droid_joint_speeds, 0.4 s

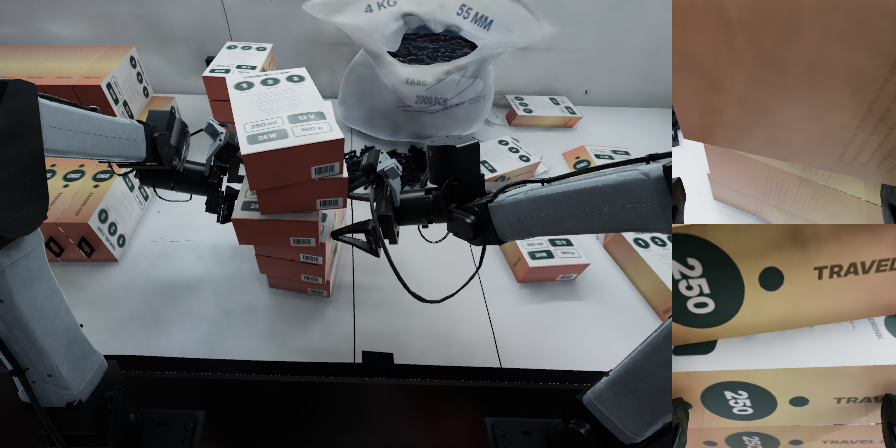R joints 29 98 48 23 -49 -20, 311 6 144, 15 94 -31, 99 -16 -2, 98. L joints 1 108 68 -32 70 63, 372 158 133, 12 -94 -32, -98 -17 14, 98. Camera -77 21 552, 66 0 -75, 2 -100 2

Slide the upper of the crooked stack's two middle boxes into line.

[0.01, -0.23, 0.19, -0.46, 0.08, 0.09, 0.00, 0.20, -0.19, 0.38, -0.92, -0.03, 0.60, 0.00]
